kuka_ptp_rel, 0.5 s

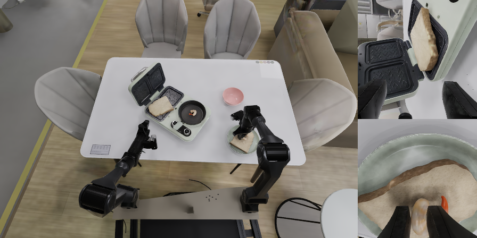R joints 2 105 -74 -4 68 -23, 323 -295 54, -12 -6 -99, 47 -88 0, 15. L joints -12 71 -17 0 -29 88, 319 222 152, 91 -20 -35, -34 7 -94, 54. Camera -102 28 1035, 47 3 -88, 3 -100 -2

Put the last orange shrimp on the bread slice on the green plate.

R: PTP_REL {A1 0.06, A2 -0.63, A3 0.00, A4 -0.11, A5 0.01, A6 -0.10}
R: GRIP(26.3)
L: GRIP(54.8)
